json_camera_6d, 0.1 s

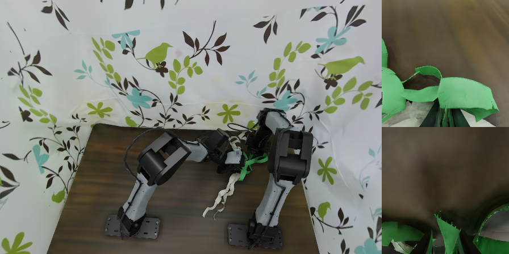R 275 125 966, -14 68 72, 91 37 -17, 22. L 208 185 914, 81 52 29, -31 79 -53, 10. Camera 898, 2 -55 -84
{"right": {"position": [0.275, 0.125, 0.966], "rotation": [0.380, -0.637, 0.671, 0.914, 0.370, -0.167], "gripper": 0.022}, "left": {"position": [0.208, 0.185, 0.914], "rotation": [0.501, -0.341, -0.795, -0.313, 0.785, -0.534], "gripper": 0.010}}

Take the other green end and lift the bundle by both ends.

{"right": {"position": [0.276, 0.134, 0.967], "rotation": [0.396, -0.622, 0.676, 0.908, 0.376, -0.186], "gripper": 0.023}, "left": {"position": [0.209, 0.185, 0.914], "rotation": [0.501, -0.341, -0.795, -0.313, 0.785, -0.534], "gripper": 0.000}}
